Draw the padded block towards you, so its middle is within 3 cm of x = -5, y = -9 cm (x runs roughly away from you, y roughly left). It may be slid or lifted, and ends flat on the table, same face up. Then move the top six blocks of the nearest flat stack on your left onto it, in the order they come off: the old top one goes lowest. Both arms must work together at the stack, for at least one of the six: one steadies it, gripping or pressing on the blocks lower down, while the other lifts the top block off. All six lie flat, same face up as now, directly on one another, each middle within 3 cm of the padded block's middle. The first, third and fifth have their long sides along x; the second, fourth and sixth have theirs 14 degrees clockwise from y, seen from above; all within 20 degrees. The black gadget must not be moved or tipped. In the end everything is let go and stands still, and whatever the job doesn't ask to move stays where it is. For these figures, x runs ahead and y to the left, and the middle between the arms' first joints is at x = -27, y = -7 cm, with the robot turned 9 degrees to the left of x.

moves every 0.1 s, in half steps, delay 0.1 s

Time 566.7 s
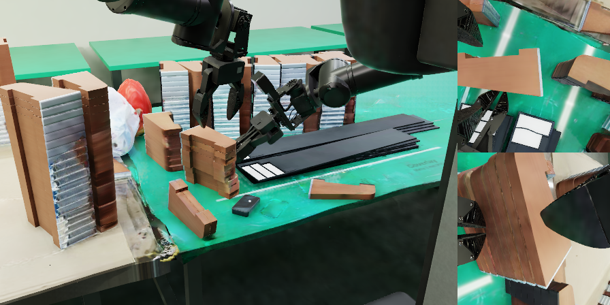C524 R494619503421558479474500597006e615539490 L492591496485598514573501568077e456500420

hold
hold
L488514505
L479528512500502500500
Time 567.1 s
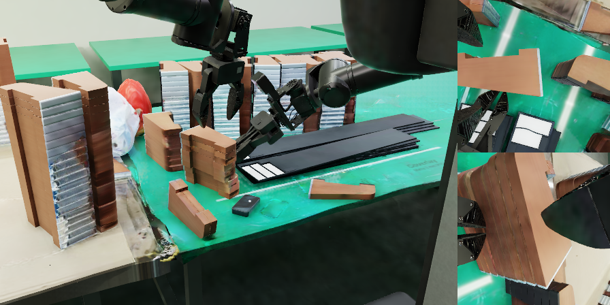C524 R494619503421558479474500597006e615539490 L491592497486598515574501568077e456500420

L477538511
L484540510500502500500
Re499492515 L492534503500502500490
Re500492518 L496528498499502502490
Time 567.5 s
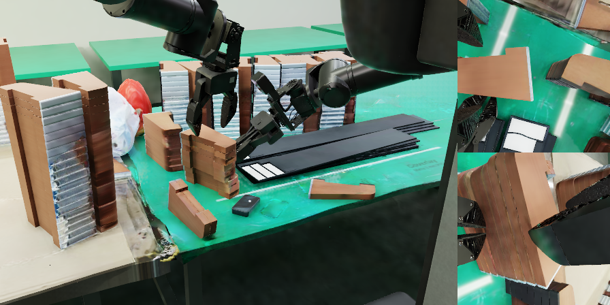C524 R494619503421558479474500597006e615539490 L487598499486598515574500567076e457501421

L504516497500502500466
L504508497498500499470
L501502498498500499478
R500502500 L501502498500500500486
